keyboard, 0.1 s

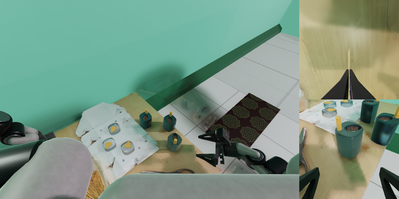R 215 585 292, -88 36 30, 32 0 95, 85. L -406 603 260, 2 100 -3, -83 0 -56, 1. Base. Camera 653, 0 72 69, 100 0 0

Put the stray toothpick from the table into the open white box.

L> d3 r11 s6 k1 x1
